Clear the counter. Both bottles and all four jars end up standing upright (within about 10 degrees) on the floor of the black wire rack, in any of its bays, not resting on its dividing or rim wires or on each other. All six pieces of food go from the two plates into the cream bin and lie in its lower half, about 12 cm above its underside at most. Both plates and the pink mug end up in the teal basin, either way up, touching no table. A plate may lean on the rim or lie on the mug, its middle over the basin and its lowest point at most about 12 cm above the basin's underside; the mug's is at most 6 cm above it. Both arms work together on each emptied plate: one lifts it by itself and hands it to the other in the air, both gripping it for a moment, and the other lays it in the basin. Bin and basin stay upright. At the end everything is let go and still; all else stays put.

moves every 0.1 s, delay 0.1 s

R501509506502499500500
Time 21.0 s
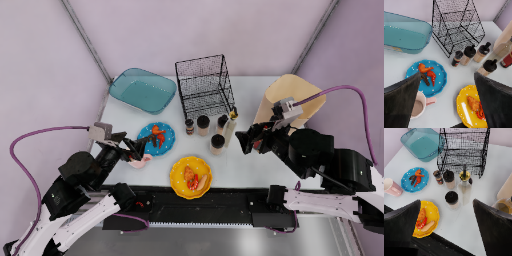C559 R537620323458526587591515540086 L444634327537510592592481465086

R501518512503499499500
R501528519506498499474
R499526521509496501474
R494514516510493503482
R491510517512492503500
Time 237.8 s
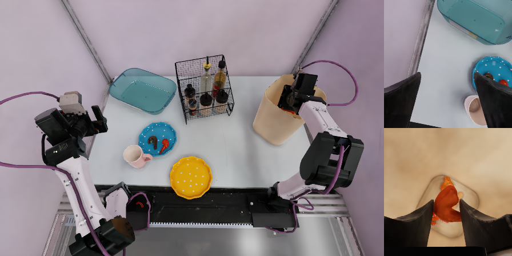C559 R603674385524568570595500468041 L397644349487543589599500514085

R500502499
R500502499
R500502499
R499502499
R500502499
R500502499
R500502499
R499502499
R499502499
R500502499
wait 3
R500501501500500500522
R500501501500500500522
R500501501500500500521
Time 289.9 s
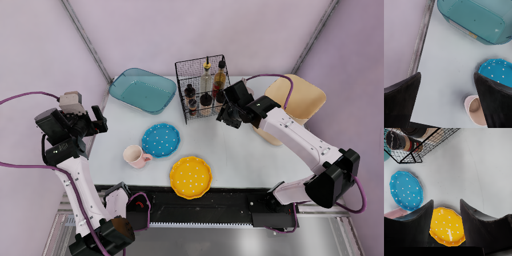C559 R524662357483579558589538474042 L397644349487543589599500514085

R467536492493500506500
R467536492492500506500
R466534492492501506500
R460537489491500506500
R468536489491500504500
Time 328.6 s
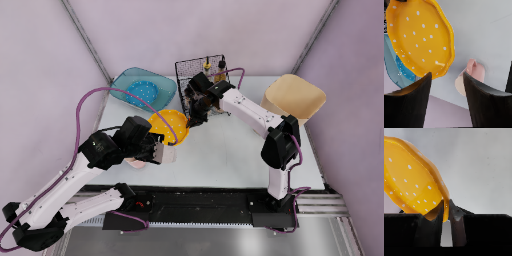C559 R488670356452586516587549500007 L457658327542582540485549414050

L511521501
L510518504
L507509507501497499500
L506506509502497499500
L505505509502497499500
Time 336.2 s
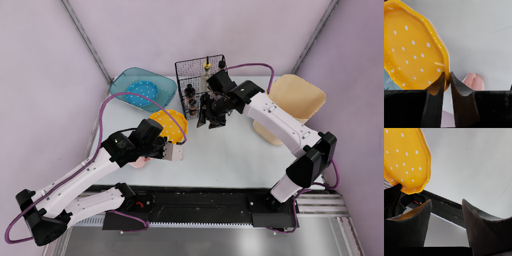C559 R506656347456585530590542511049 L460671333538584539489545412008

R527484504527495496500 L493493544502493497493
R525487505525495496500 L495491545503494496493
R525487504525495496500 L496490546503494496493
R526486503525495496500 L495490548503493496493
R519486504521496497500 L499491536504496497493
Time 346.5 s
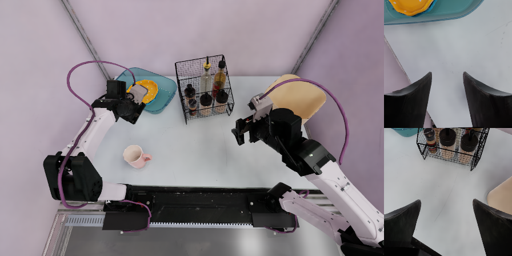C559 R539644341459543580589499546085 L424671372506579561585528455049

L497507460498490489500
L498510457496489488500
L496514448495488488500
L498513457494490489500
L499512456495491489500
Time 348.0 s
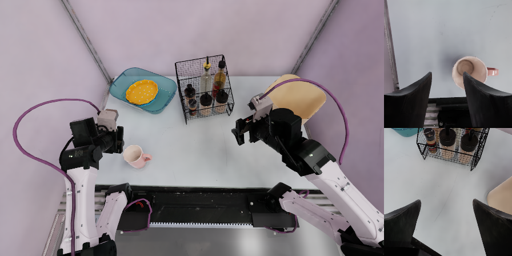C559 R539644341459543580589499546085 L415664335502570571599509488049

L506518485492499493500
L505516484493498493500
L505515484494498493500
L505515484494499493500
L506516486493499493500
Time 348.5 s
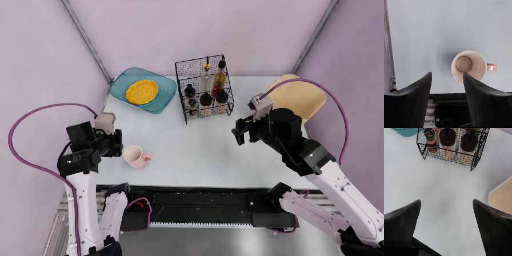C559 R539644341459543580589499546085 L415665332502570571599506492049

L507517489493501494500
L508516492493502495500
L507516494494502495500
L506515494494501495500
L506515495494501495500
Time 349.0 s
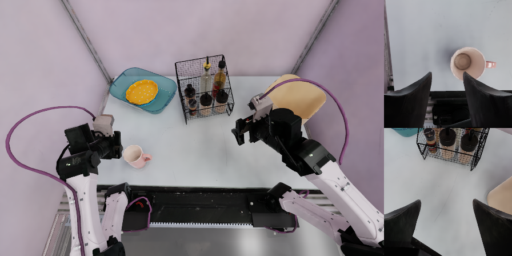C559 R539644341459543580589499546085 L415665330502571570600504493049

L505513495495501496500
L503508497496501497500
L502505499
L500502500
hold
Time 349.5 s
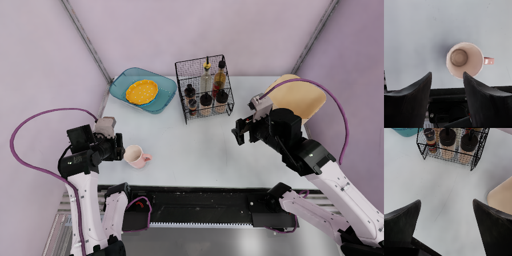C559 R539644341459543580589499546085 L417669329506574567600499492049

hold
hold
hold
L501510505501500501495
L502520510501500501495
L502530514
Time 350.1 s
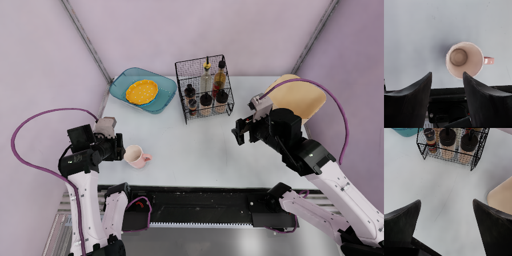C559 R539644341459543580589499546085 L417671329507575565600498491047

L500528518503499502500
L496515518505497503500
L495510517506497503500
L495509515506497503500
L495508511505497502500
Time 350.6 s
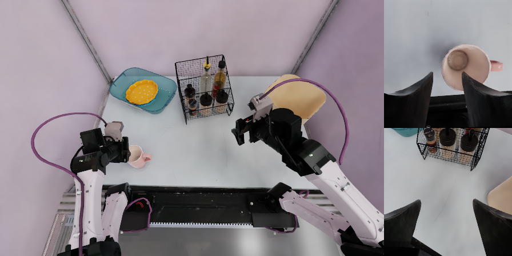C559 R539644341459543580589499546085 L418682331508576564599498490045

L496509509504497502500
L496506509505497502500
L496507508504497502500
L496504507504498502500
L496502508504498503500
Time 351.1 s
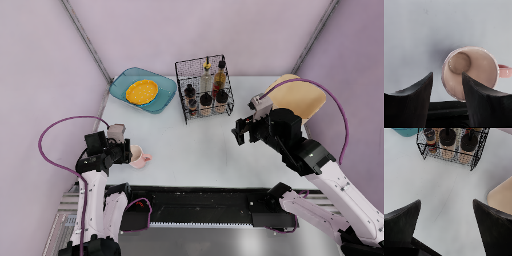C559 R539644341459543580589499546085 L418687332508576564599498490045

L496502508504498503500
L496504507504498502500
L496505506504498502500
L496503506504498502500
L497500506503498502500
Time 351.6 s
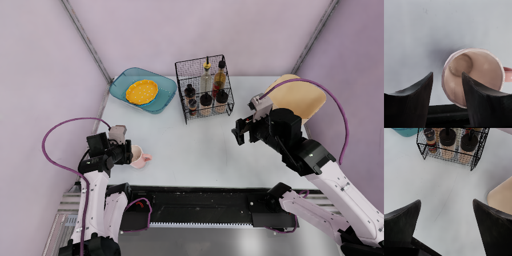C559 R539644341459543580589499546085 L418690332508576565600498490045

L497499505502498502500
L497499504502498502500
L497499504502498502500
L497499504502498502500
L497499503
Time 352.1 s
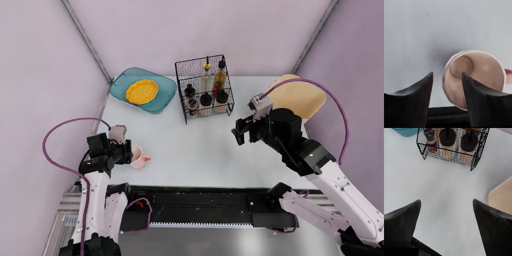C559 R539644341459543580589499546085 L418690333507575566600499491045

L498498502
L499498502
L500498501501499500460
L500499501500500500460
L500500500500500500468
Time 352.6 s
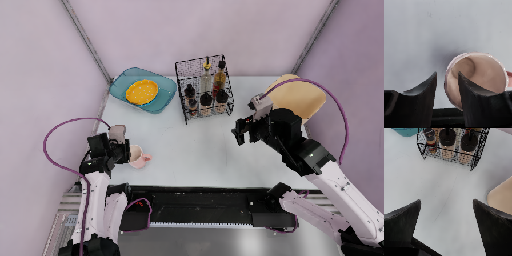C559 R539644341459543580589499546085 L418689334506573568600499492010

L499502498499500500491
L499502498499500501491
L499502498499501501491
L499502498
L499502498
L499502498
L500502498
L500502498
L499502498
L500502498
L500502498
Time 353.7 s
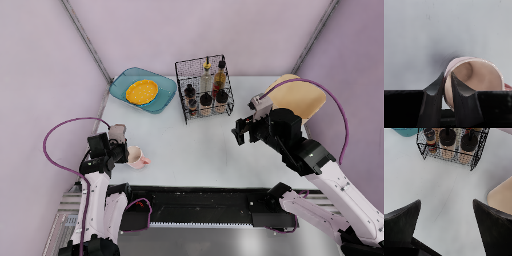C559 R539644341459543580589499546085 L418689334506573568600500492010

L499502498
L499502498
L499502498
L499502498
L499502498
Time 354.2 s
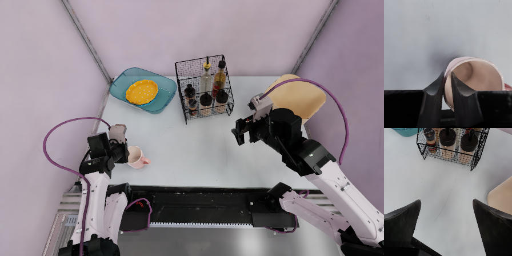C559 R539644341459543580589499546085 L418689334507573568600500491010

L499502498
L499502498
L499502498
L499502498
L499502498
L499502498
L499502498
L500488498
L500475498
L499462505
L499452515
L500449537506499498492
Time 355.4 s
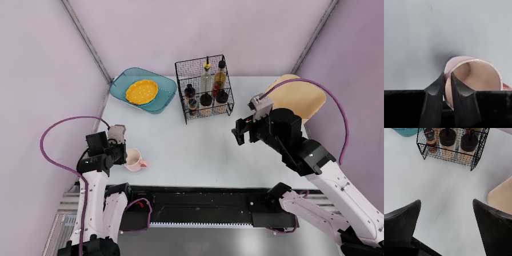C559 R539644341459543580589500546085 L416688331504579561600502492009

L501450553510498497492
L502455562512498496492
L502456567514497496492
L503457558517497496492
L503454561520497496492
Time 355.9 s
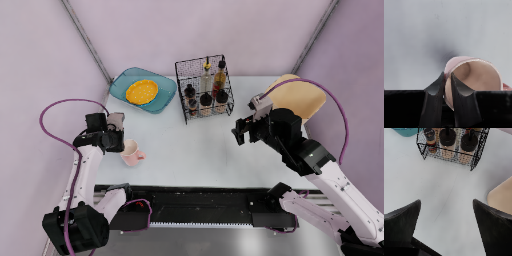C559 R539644341459543580589500546085 L414683340502585552600502492009

L504452564520497496492
L505456558518497495492
L506459552518498495492
L506457553518497495492
L506454561517496495492
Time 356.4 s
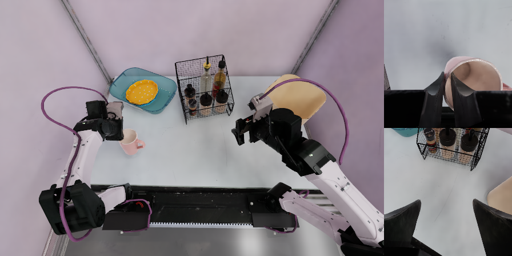C559 R539644341459543580589500546085 L412679351500584554600504494009

L506455557517496495492
L507455560517496495492
L508458549517496495492
L507455557517496495492
L507454562516494495492
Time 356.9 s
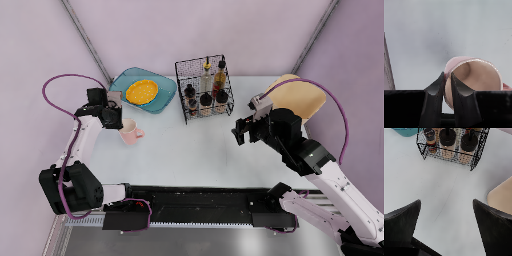C559 R539644341459543580589500546085 L411675362498583555600505497009

L506451568516493495492
L508455556516495495492
L510460542515496494492
L510461542514495494492
L509456554514494494492
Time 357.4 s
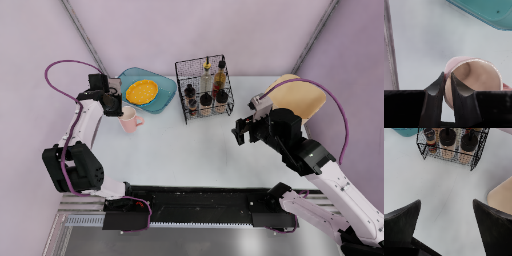C559 R539644341459543580589500546085 L409671375494583556600506502009

L508453567515493494492
L510456557516494494492
L510459554515493494492
L510460553514493495492
L510458563514492495492
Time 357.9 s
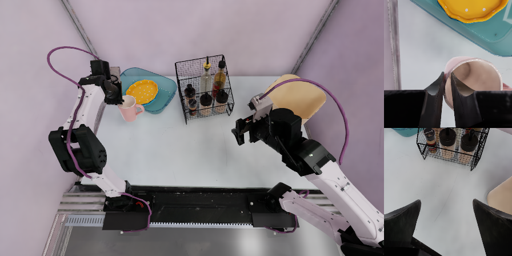C559 R539644341459543580589500546085 L407667389491582556600506508009

L511461554514493495492
L511467551514493494492
L511471550513493494492
L510471556514493494492
L511478558514494494492
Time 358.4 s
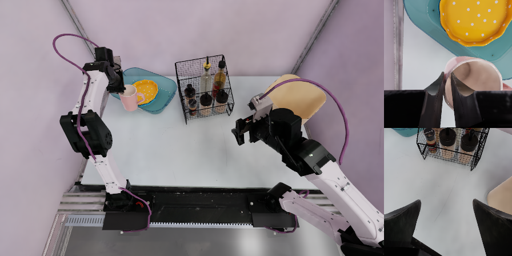C559 R539644341459543580589500546085 L406665405486582556599507514009

L512485552514495494492
L513491544513496494492
L513494541514497494492
L514499540514498495492
L513507541513499495492
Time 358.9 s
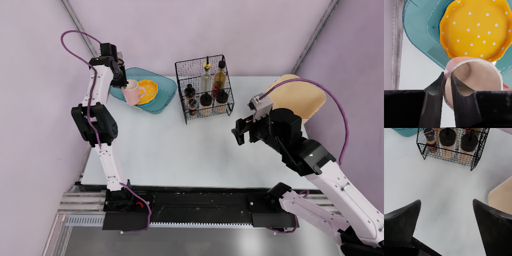C559 R539644341459543580589500546085 L405670416484581556598506518009

L513507537512499495492
L513512533509499495492
L513504529510499495492
L513491524511499495492
L513491524512499495492
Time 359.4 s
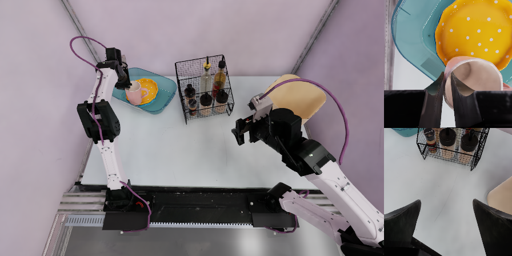C559 R539644341459543580589500546085 L405679422484581557598506519009

L513492524512499495492
L513494524512499495492
L513491523511499495492
L513493523511499495492
L513496522510499495492
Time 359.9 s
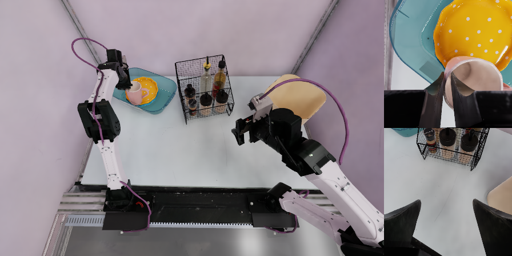C559 R539644341459543580589500546085 L405681423484580558598506519009

L513498523510499495492
L513501522509499495492
L512501521509499495492
L513500519508500495492
L513500517507500495492
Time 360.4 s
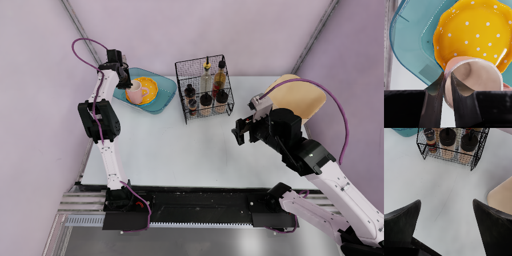C559 R539644341459543580589500546085 L405681425484578560598505519009

L513500516506500495492
L513500515506500495492
L513500515506500495492
L513500514506500495492
L511499509504500496492
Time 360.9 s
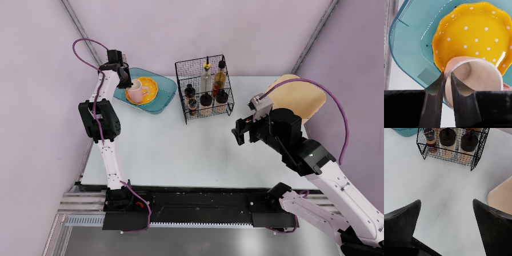C559 R539644341459543580589500546085 L405682427484577562598504520009

L510494505503500497492
L510494505503501497492
L510494505503501497538
L509494505503501497538
L508495504503501498532
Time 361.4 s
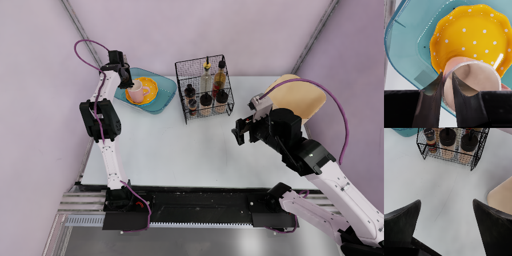C559 R539644341459543580589500546085 L406682428485576563598502521028

L502493503
L498494500
L497494499
L497494499
L498483495
L499472490
L500461486
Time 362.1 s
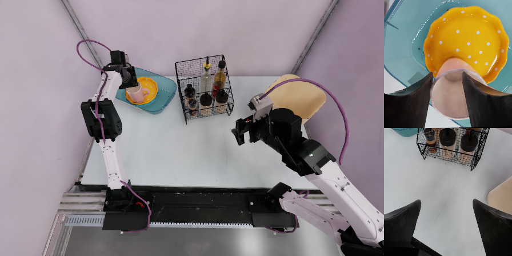C559 R539644341459543580589500546085 L408683429487576564598500520046

L501450482
L501440480
L501435479503500501500
L500440471505500501500
L499448463505501502500
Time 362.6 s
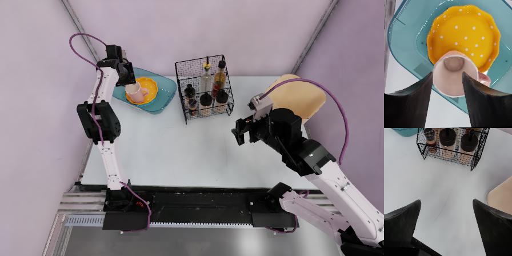C559 R539644341459543580589500546085 L409672425487576564598499520046

L497459454506501502500
L494464454509501503500
L492470465510501503500
L491471468512502504500
L487470470513502505500
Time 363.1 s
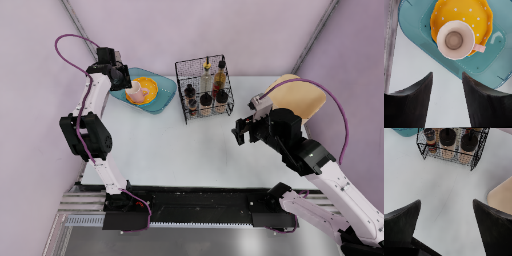C559 R539644341459543580589500546085 L411661407489573568598498518046

L486473463512501505500
L487473475511501505500
L488471475512501505540
L488474473512502505540
L488480464510501504529
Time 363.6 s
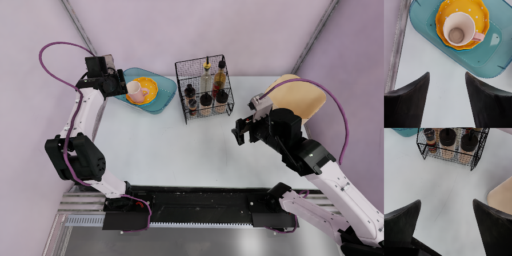C559 R539644341459543580589500546085 L409654394489565576599498516070

L488479472509501504500
L490476477509501504500
L491482481508502504500
L491489480505501504500
L491490481505501504500
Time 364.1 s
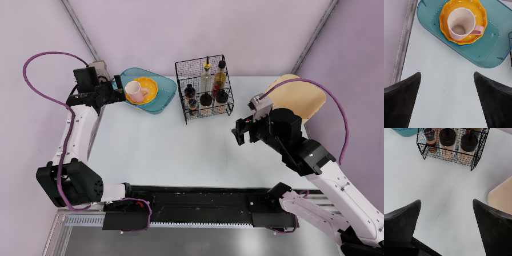C559 R539644341459543580589500546085 L407649383490557581599497515085

L492488485505501504500
L493490487504501504500
L492492490503500503500
L493493491503500503500
L492494491502500503500
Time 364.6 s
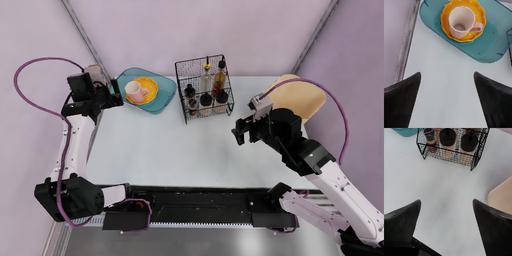C559 R539644341459543580589500546085 L407647377490553584599497514085

L492494490503500503500
L493493492503500503500
L493495494502500503500
L494495498501500503500
L493497499501499503500
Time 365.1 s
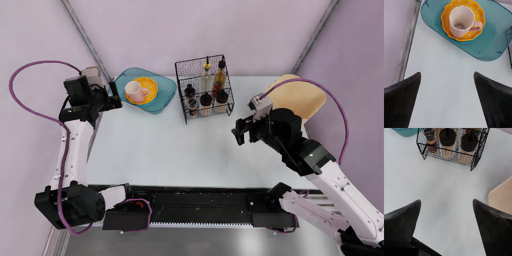C559 R539644341459543580589500546085 L406645374490552585599497513085

L493497499500499503500
L493497499501499503500
L494497499501499503500
L495497500
L497498500
L498498500
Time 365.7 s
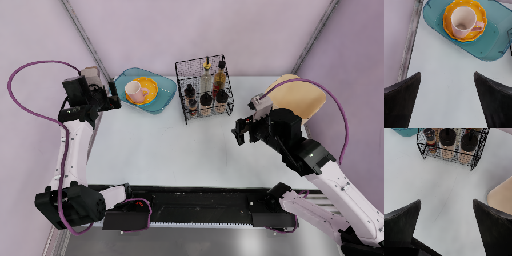C559 R539644341459543580589500546085 L405645374490551585599499513085

L498499500
hold
hold
hold
hold
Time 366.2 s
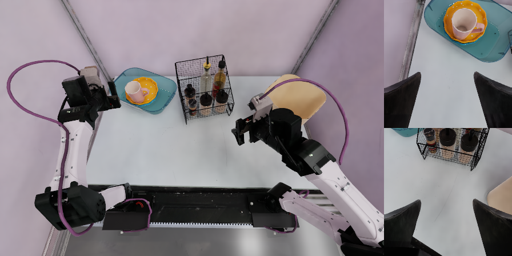C559 R539644341459543580589500546085 L405644374489550586599500513085

hold
hold
hold
hold
hold
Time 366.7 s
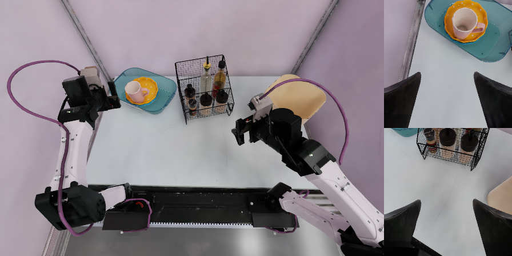C559 R539644341459543580589500546085 L405645374489550586599500513085

hold
hold
hold
hold
hold
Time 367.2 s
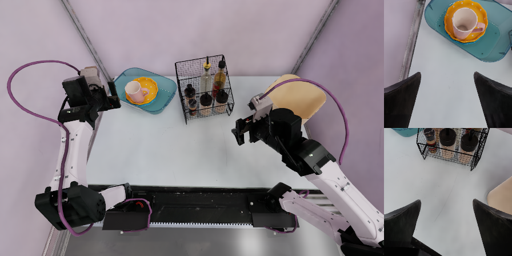C559 R539644341459543580589500546085 L405645374489550586599500513085

hold
hold
hold
